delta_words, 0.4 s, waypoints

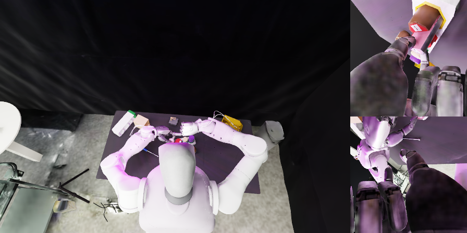R 5 1110 506, -62 74 26, 78 61 12, 34, tips -46 -74 199, -44 -117 199, -25 -78 97, -4 -80 91, 14 -84 82. L -39 1284 526, 50 79 -35, 54 2 84, 19, tips -41 88 191, -41 117 192, -22 83 95, -3 85 90, 15 90 78. Camera 1357, -1 87 50, 100 1 0

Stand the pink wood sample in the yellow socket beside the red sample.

R right 0 tipaway 0 open 3t500499500i500500500r500500500l500500500 L down 8 near 1 tipaway 0 close 18t500500500
